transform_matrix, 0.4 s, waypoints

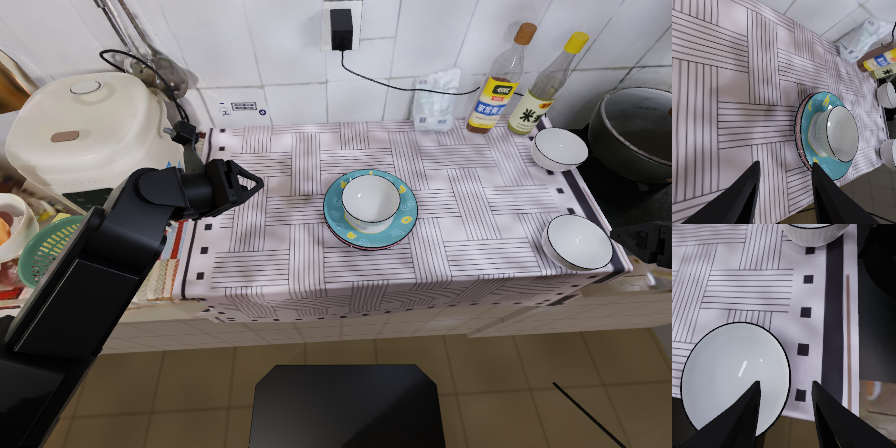R 467 -498 88, 61 22 -76, 16 -97 -15, 39. L 525 175 159, 56 -53 -63, -5 -79 61, 38. Base. Camera 219 27 572, 49 0 -87, 0 -100 -1
right matrix: 0.777 0.164 0.607 0.467 0.032 -0.974 0.222 -0.498 0.628 -0.153 -0.763 0.088; gripper: 0.039
left matrix: 0.825 -0.053 0.562 0.525 0.312 -0.787 -0.532 0.175 0.471 0.614 -0.633 0.159; gripper: 0.038
base: 0.000 0.000 0.000

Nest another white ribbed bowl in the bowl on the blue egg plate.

right matrix: 0.777 0.159 0.609 0.466 0.038 -0.978 0.207 -0.508 0.628 -0.137 -0.766 0.082
left matrix: 0.826 -0.053 0.562 0.525 0.312 -0.787 -0.533 0.175 0.470 0.615 -0.633 0.159; gripper: 0.040
base: 0.000 0.000 0.001
